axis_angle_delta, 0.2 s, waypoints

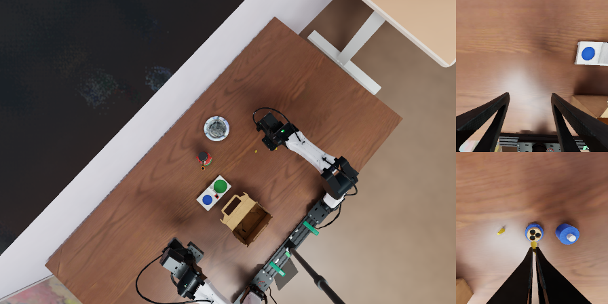R 374 -296 79, 13 -1 -99, -13 -99 0, 6. L 328 284 183, 25 1 -97, -1 -100 -1, 61. Camera 358 -5 1345, 10 -9 -99, -75 -66 -1

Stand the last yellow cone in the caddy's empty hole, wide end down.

right position: -0.2 0.1 -1.5; rotation: 0.10 0.99 0.00 2.1; gripper: 0.4
left position: 0.0 0.0 0.0; gripper: 6.1
